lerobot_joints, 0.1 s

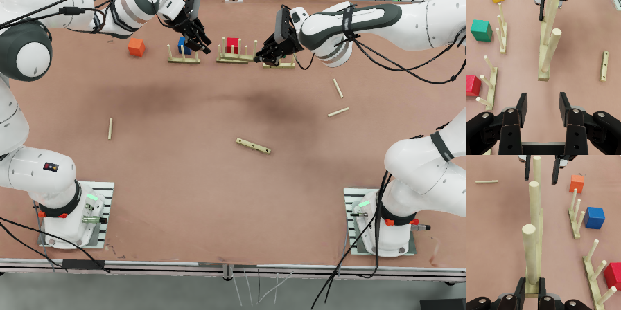R joints -36 36 74 -130 27 169 -86, 490 -89 202, 7 74 -66, 100 -9 1, 17. L joints -7 18 -24 -111 -45 133 90, 508 88 231, -13 -63 -76, -99 5 13, 42. Camera -315 0 1169, 40 -1 -91, 2 -100 2
{"right_j1.pos": -36.1, "right_j2.pos": 36.3, "right_j3.pos": 74.2, "right_j4.pos": -130.0, "right_j5.pos": 27.0, "right_j6.pos": 169.4, "right_j7.pos": -85.7, "right_grip.pos": 19, "left_j1.pos": -7.5, "left_j2.pos": 18.4, "left_j3.pos": -23.8, "left_j4.pos": -111.1, "left_j5.pos": -44.9, "left_j6.pos": 132.9, "left_j7.pos": 90.1, "left_grip.pos": 48}

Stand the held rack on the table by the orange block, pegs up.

{"right_j1.pos": -35.7, "right_j2.pos": 34.7, "right_j3.pos": 73.8, "right_j4.pos": -130.0, "right_j5.pos": 27.6, "right_j6.pos": 168.7, "right_j7.pos": -84.3, "right_grip.pos": 0, "left_j1.pos": -7.9, "left_j2.pos": 15.7, "left_j3.pos": -25.1, "left_j4.pos": -114.4, "left_j5.pos": -45.6, "left_j6.pos": 138.3, "left_j7.pos": 96.6, "left_grip.pos": 48}
